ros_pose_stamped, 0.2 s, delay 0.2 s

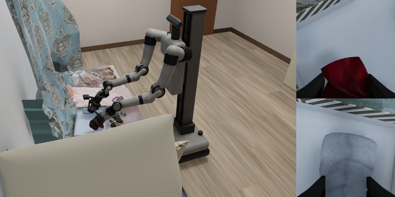R 653 -122 51, 63 1 -77, 2 -100 1, 40. L 662 79 71, 54 -45 -71, -68 -73 -6, 46. Base. Camera 788 1516 1242, -29 -77 -56, -94 35 0
right_pose: {position: {x: 0.6534, y: -0.1222, z: 0.0508}, orientation: {x: 0.942, y: 0.013, z: 0.336, w: 0.000}}
right_gripper: {position: 0.0405}
left_pose: {position: {x: 0.6618, y: 0.0793, z: 0.0712}, orientation: {x: 0.856, y: -0.351, z: 0.362, w: 0.112}}
left_gripper: {position: 0.0464}
base: {forward: 0.0000, left: 0.0000, turn_left: 0.000}

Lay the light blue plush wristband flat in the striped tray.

right_pose: {position: {x: 0.6534, y: -0.1224, z: 0.0471}, orientation: {x: 0.942, y: 0.013, z: 0.336, w: 0.000}}
right_gripper: {position: 0.0386}
left_pose: {position: {x: 0.6619, y: 0.0794, z: 0.0674}, orientation: {x: 0.856, y: -0.351, z: 0.362, w: 0.112}}
left_gripper: {position: 0.0447}
base: {forward: -0.0002, left: 0.0000, turn_left: 0.000}
